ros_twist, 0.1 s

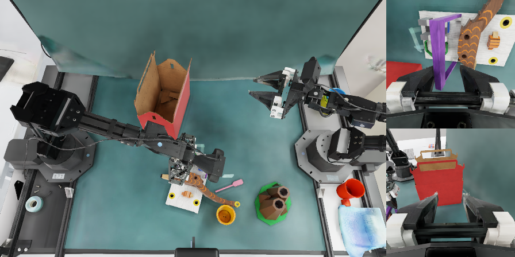R 123 -180 273, 37 91 -17, 93 -38 0, 42. L -58 38 104, 15 -1 -99, -96 25 -14, 39. Camera -304 -1 906, 42 1 -91, 0 -100 -1

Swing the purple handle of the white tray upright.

right_twist: {linear: {x: 0.000, y: 0.000, z: 0.000}, angular: {x: 0.00, y: 0.00, z: 0.00}}
right_gripper: {position: 0.042}
left_twist: {linear: {x: -0.025, y: 0.006, z: 0.002}, angular: {x: 0.00, y: 0.00, z: 0.00}}
left_gripper: {position: 0.040}
